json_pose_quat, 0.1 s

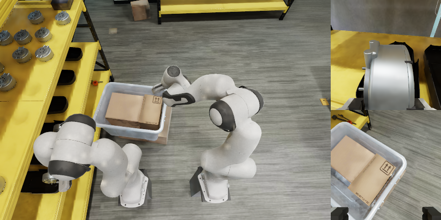R 537 22 241, 31 14 -94, 43 -90 0, 76. L 25 664 131, -18 78 -59, 98 20 -2, 44. Camera -196 50 1261, 49 -2 -87, -5 -100 -1
{"right": {"position": [0.537, 0.022, 0.241], "rotation": [0.037, -0.961, -0.216, -0.167], "gripper": 0.076}, "left": {"position": [0.025, 0.664, 0.131], "rotation": [0.355, -0.566, -0.690, -0.277], "gripper": 0.044}}

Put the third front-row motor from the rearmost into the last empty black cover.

{"right": {"gripper": 0.078}, "left": {"position": [0.021, 0.704, 0.095], "rotation": [0.348, -0.556, -0.703, -0.275], "gripper": 0.000}}
